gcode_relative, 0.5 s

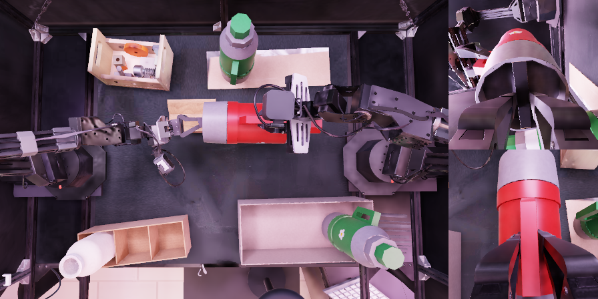R 91 -84 270, 2 65 -76, 100 -1 2, 15. L 102 42 204, 8 -100 -2, 19 4 -98, 14. Camera -13 -3 857, 7 0 -100, -2 -100 0

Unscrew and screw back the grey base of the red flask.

T1 G91 G1 X0.9 Y-0.3 Z1.5 A0.2 B-0.6 C0.1 S0.0
T2 G91 G1 X4.8 Y-0.2 Z-2.4 A0.6 B2.5 C0.7 S0.0
